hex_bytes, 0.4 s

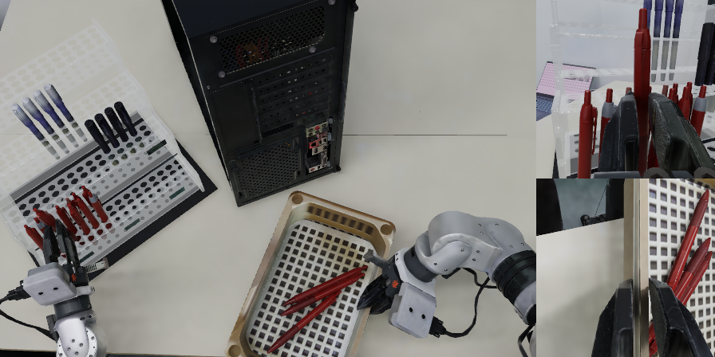R 88 792 190, -58 76 -30, -81 -49 33, 9. L -365 725 296, -29 -23 93, 96 -4 29, 9. Camera 868, -6 89 45, 100 7 0

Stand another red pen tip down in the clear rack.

800800800800800800FFF77F8007EE7FB7D6802FFF
